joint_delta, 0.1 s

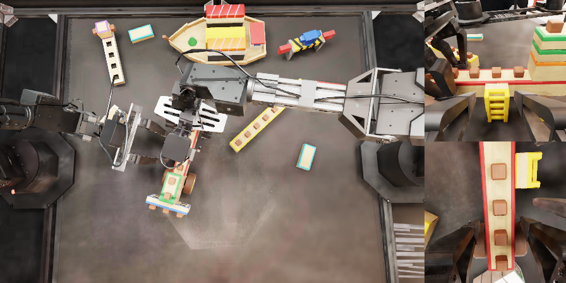R joints -13 41 -28 14 76 -90, 77 64 60, -25 8 -97, 30 95 0, 49. L joints 32 6 67 55 -59 -11, 36 122 76, -27 -91 -31, -96 29 -3, 46. Camera -29 15 697, 13 0 -99, -1 -100 0

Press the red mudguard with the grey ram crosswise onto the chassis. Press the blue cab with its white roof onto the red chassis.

R500500500500500500501 L518378553511566473507
